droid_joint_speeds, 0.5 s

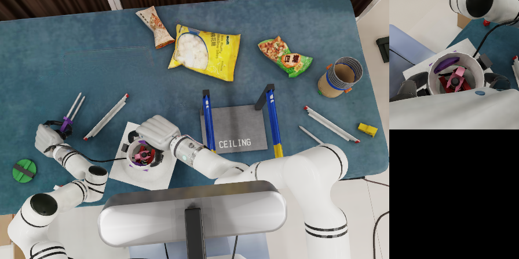R joints 102 -74 2 -104 -14 41 -11, 358 120 202, -39 52 -76, 80 59 0, 82, tips -1 83 135, -11 155 147, -18 69 92, -34 75 80, -50 77 69. L joints -60 -96 -6 -62 -22 70 5, 512 391 39, 65 -35 -68, 47 88 0, 12, tips -3 101 113, 16 115 143, 21 69 88, 37 74 78, 53 78 69. Camera 199 -6 1119, 22 -3 -97, -11 -99 0

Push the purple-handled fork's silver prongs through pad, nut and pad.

[0.00, 0.00, 0.00, 0.00, 0.00, 0.00, 0.00, 0.67, 0.000, 0.000, 0.000, 0.000, 0.000, 0.000, 0.000, 0.000, 0.000, 0.000, 0.000, 0.000, 0.000, 0.000, 0.000, -0.02, 0.11, -0.02, -0.15, -0.03, 0.06, 0.01, 1.00, 0.000, 0.000, 0.000, 0.000, 0.000, 0.000, 0.000, 0.000, 0.000, 0.000, 0.000, 0.000, 0.000, 0.000, 0.000]
